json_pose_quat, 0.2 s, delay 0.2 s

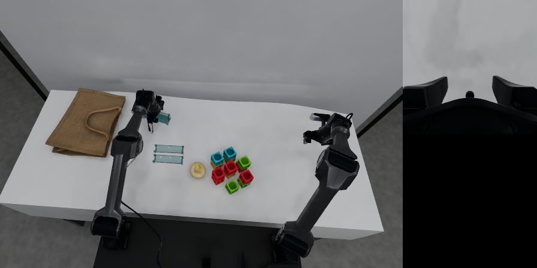R 442 -483 133, 17 -1 -99, 5 100 0, 69. L 586 258 48, 25 -6 -97, -94 22 -25, 67. Camera -121 2 1101, 50 2 -86, 7 -100 2
{"right": {"position": [0.442, -0.483, 0.133], "rotation": [0.086, 0.023, 0.996, -0.001], "gripper": 0.069}, "left": {"position": [0.586, 0.258, 0.048], "rotation": [0.078, -0.617, 0.777, -0.101], "gripper": 0.067}}

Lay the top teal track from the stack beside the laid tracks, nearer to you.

{"right": {"position": [0.442, -0.482, 0.133], "gripper": 0.070}, "left": {"position": [0.586, 0.259, 0.043], "rotation": [0.079, -0.621, 0.774, -0.096], "gripper": 0.068}}
